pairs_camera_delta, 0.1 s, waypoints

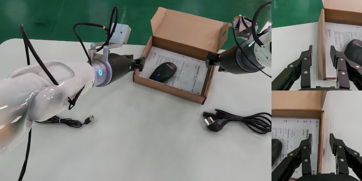R 255 -78 712, 1 -2 100, 94 33 -1, 35. L 3 -103 723, 38 -26 89, 92 23 -33, 35. Camera 647, -2 -49 -87

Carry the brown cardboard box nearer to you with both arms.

R: position x=-5 y=+12 z=+17 rotation rx=-0.2 ry=-0.4 rz=+0.0 grip=-12 | L: position x=+6 y=+12 z=+16 rotation rx=-0.5 ry=+0.7 rz=-0.1 grip=-12
